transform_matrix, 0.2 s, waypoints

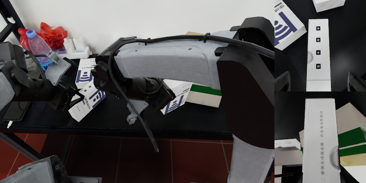R 247 -61 133, 43 -59 -68, 84 55 6, 36. L 254 232 122, 55 -37 -75, -55 -83 0, 70. Camera -83 -2 555, 62 6 -78, 5 -100 -3
right matrix: -0.339 0.835 0.433 0.247 0.597 0.546 -0.588 -0.061 -0.728 0.059 -0.683 0.133; gripper: 0.036
left matrix: 0.620 -0.555 0.555 0.254 -0.415 -0.832 -0.369 0.232 0.666 -0.001 -0.746 0.122; gripper: 0.070

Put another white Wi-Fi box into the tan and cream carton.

right matrix: -0.049 0.920 0.389 0.237 0.801 0.269 -0.535 -0.086 -0.596 0.286 -0.750 0.172; gripper: 0.000
left matrix: 0.621 -0.555 0.554 0.254 -0.414 -0.832 -0.369 0.232 0.665 0.000 -0.747 0.122
